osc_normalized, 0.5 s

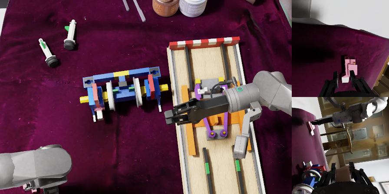R 369 -32 237, -29 95 -9, 15 13 98, 29. L 211 298 69, -9 32 -94, -30 90 33, 27. Camera 126 13 1113, 32 2 -95, 6 -100 0

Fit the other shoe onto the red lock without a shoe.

[0.000, 0.000, 0.001, 0.001, 0.000, 0.000, 0.22, -0.044, 0.064, -0.040, 0.015, 0.018, 0.004, 0.24]
